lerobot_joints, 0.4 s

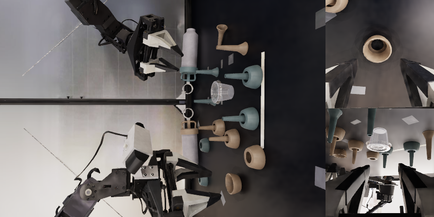R joints -47 18 15 47 68 58, 183 -93 100, -50 48 -72, -63 -77 -8, 32. L joints 14 4 32 0 54 44, 78 153 57, 0 1 -100, -87 50 0, 47. Camera -311 7 198, 99 2 -14, -14 0 -99
{"right_j1.pos": -47.0, "right_j2.pos": 17.8, "right_j3.pos": 15.5, "right_j4.pos": 47.4, "right_j5.pos": 68.4, "right_j6.pos": 58.0, "right_grip.pos": 55, "left_j1.pos": 13.8, "left_j2.pos": 4.1, "left_j3.pos": 32.4, "left_j4.pos": 0.1, "left_j5.pos": 54.0, "left_j6.pos": 43.5, "left_grip.pos": 81}

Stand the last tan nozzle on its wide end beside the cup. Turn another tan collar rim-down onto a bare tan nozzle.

{"right_j1.pos": -44.8, "right_j2.pos": 21.8, "right_j3.pos": 7.1, "right_j4.pos": 38.2, "right_j5.pos": 79.2, "right_j6.pos": 50.2, "right_grip.pos": 56, "left_j1.pos": 13.9, "left_j2.pos": 3.7, "left_j3.pos": 32.4, "left_j4.pos": 0.2, "left_j5.pos": 54.0, "left_j6.pos": 43.9, "left_grip.pos": 83}
